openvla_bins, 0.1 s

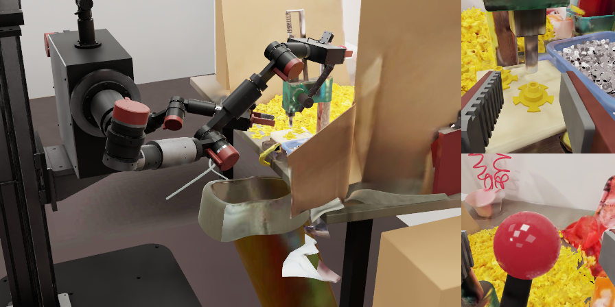R 313 -298 1849, 69 -12 71, 70 32 -63, 65. L 123 -104 1985, 98 17 8, 0 44 -90, 32. Base. Camera 876, 0 -90 -44

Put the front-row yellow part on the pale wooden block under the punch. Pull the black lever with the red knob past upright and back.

126 127 125 128 128 128 239 128 128 128 128 128 128 121 128 128 128
